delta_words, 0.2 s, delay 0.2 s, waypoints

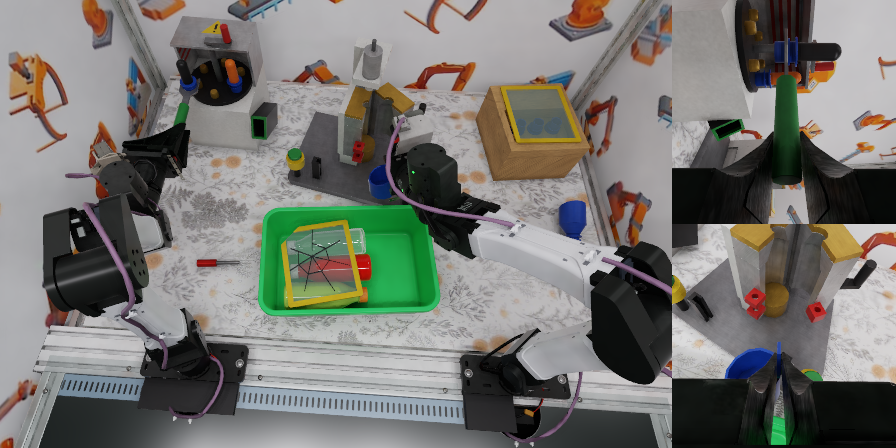R 122 657 494, -25 31 92, 96 -8 28, 3. L -312 650 561, 5 -4 100, 0 -100 -4, 20. Camera 850, 1 88 47, 100 -1 0

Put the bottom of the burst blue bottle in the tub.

R up 5 near 50 tipnear 12 ccw 18 tipright 5 close 3 L up 1 near 1 tipaway 0 close 17
